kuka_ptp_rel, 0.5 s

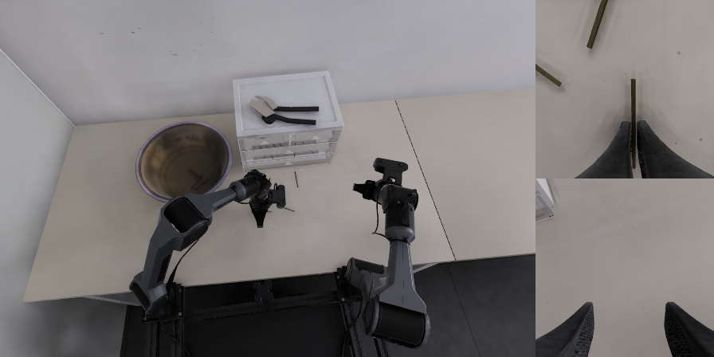R joints -12 55 -41 0 49 0, 221 -376 196, 48 -19 -86, -33 -94 2, 50. L joints -54 125 -85 0 55 42, 260 -20 12, -1 1 -100, -100 4 1, 3. Camera -115 -32 988, 46 -2 -89, -9 -100 -2

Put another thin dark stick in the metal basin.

R: GRIP(50.3)
L: PTP_REL {A1 3.18, A2 -9.29, A3 1.89, A4 0.76, A5 4.97, A6 1.31}
L: GRIP(0.0)
